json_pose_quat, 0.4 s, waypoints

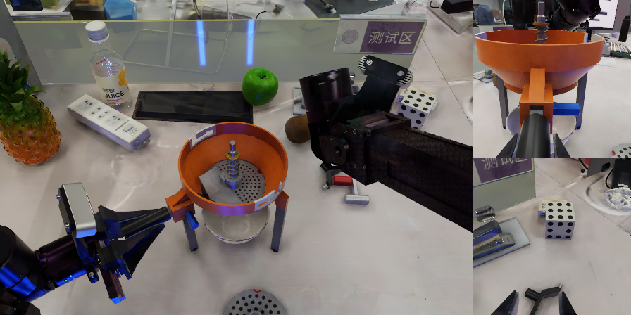R 537 -257 151, 70 -57 -43, -62 -78 3, 27. L 363 87 126, 47 -88 4, -88 -47 -1, 20. Camera 71 -26 604, 65 -1 -76, -1 -100 0
{"right": {"position": [0.537, -0.257, 0.151], "rotation": [0.187, 0.802, -0.273, 0.498], "gripper": 0.027}, "left": {"position": [0.363, 0.087, 0.126], "rotation": [0.368, 0.594, -0.359, 0.619], "gripper": 0.020}}

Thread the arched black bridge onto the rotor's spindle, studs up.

{"right": {"position": [0.549, -0.259, 0.104], "rotation": [0.178, 0.804, -0.407, 0.395], "gripper": 0.028}, "left": {"rotation": [0.370, 0.594, -0.362, 0.616], "gripper": 0.000}}
